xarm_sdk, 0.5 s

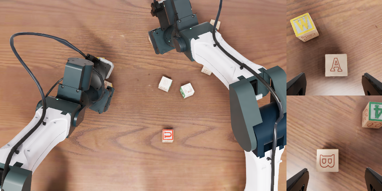R 498 -35 58, 50 26 -83, 46 -89 -1, 62. L 333 139 63, 53 -25 -81, -42 -91 1, 60. Camera 26 37 894, 32 -2 -95, 0 -100 2
right.set_servo_cartesian([498.4, -35.2, 58.4, -179.6, -34.1, 27.1])
right.set_gripper_position(551)
left.set_servo_cartesian([333.1, 138.7, 63.3, 179.6, -36.0, -24.8])
left.set_gripper_position(535)

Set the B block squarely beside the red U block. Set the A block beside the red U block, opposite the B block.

right.set_servo_cartesian([504.0, -20.1, 19.0, -179.5, -38.7, 27.3])
right.set_gripper_position(543)
left.set_servo_cartesian([342.6, 132.4, 19.6, 179.3, -38.5, -23.3])
left.set_gripper_position(538)
